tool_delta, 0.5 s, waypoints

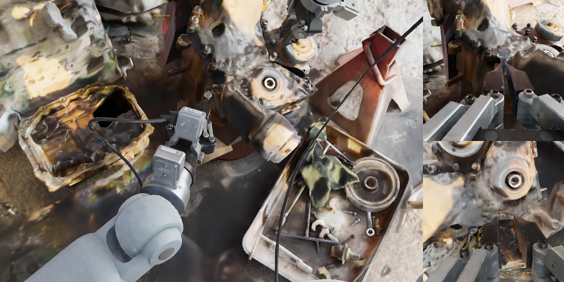R 136 703 518, -26 96 8, 13 12 -98, 17. L -10 758 414, 27 34 90, 95 2 -30, 6. Camera 1195, 0 92 40, 100 0 0

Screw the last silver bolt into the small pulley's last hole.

R423532459499499471499 L577547548503520529494
